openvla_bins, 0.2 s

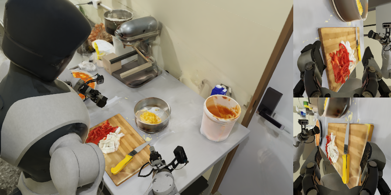R 38 254 1049, -13 -33 93, 38 85 35, 78. L -224 23 1291, 86 51 5, 24 -32 -92, 73. Camera 1010, 2 -73 -68

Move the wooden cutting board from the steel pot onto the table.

128 129 129 128 128 128 167 128 129 129 127 127 128 157
